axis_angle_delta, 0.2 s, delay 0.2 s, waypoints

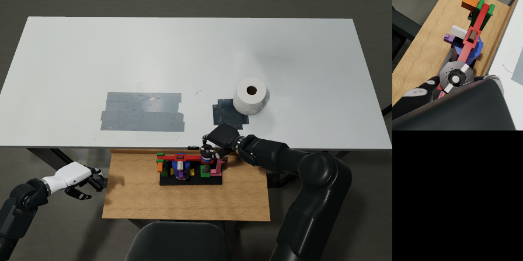R 474 -59 182, -18 52 -84, 88 46 9, 44, tips -16 81 195, -9 138 188, -19 101 133, -40 110 125, -61 122 120. L 324 311 175, -34 -70 -63, 89 -45 2, 61, tips 62 76 159, 54 169 157, 50 112 118, 72 114 107, 94 120 97. Camera 77 -37 1145, 44 2 -90, 5 -100 0

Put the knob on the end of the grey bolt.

right position: -0.4 0.0 -0.1; rotation: -0.98 -0.20 -0.03 7.9; gripper: 2.4; thumb: 0.0 0.0 0.0; index: 0.0 0.0 0.0
left position: 0.0 0.0 0.0; rotation: 0.21 -0.98 -0.03 0.1; gripper: 6.5; thumb: 0.0 0.1 0.0; index: 0.0 -0.1 0.0; middle: 0.0 0.0 0.0; ring: 0.0 0.0 0.0
